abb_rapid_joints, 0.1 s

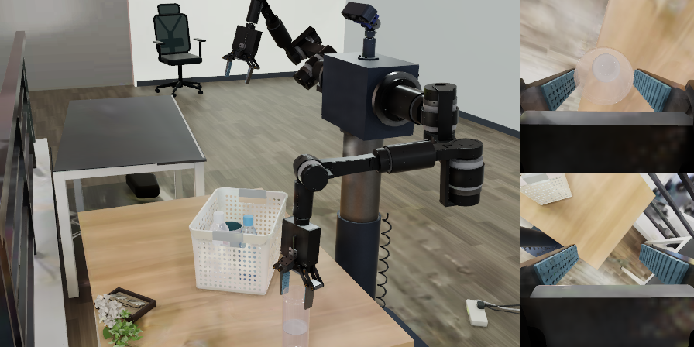R joints 52 1 -107 103 124 -19, 299 -488 518, 28 0 -96, 63 -76 18, 84. L joints 5 22 -79 93 -81 149, 471 525 165, 6 2 -100, 35 -94 0, 77. Camera 982 1682 959, -32 -88 -34, -94 34 0
T_ROB_R: MoveAbsJ [52.3,1.1,-106.8,102.5,123.9,-19.2], vmax, fine, tool0;
T_ROB_R: g_MoveTo 84.4;
T_ROB_L: MoveAbsJ [5.4,22.0,-78.7,92.8,-81.5,149.0], vmax, fine, tool0;
T_ROB_L: g_MoveTo 76.5;

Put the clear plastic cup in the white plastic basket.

T_ROB_L: g_MoveTo 67.1;
